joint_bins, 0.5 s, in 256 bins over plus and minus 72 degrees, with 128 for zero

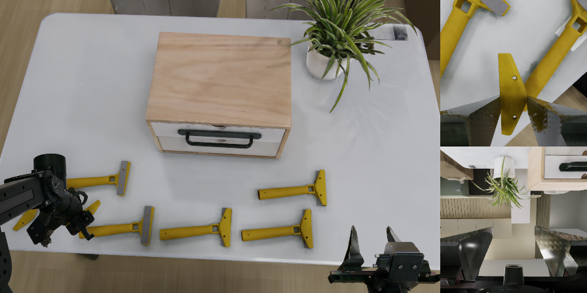R joints -10 21 6 3 -10 -3, 264 -276 325, 97 0 -25, 0 100 1, 59. L joints 13 126 66 -27 2 -118, 344 332 78, 0 -1 -100, -77 -64 1, 29. Camera 154 -14 969, 39 1 -92, 1 -100 -1

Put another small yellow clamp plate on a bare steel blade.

128 128 128 128 128 128 180 103 123 131 117 127 183 56
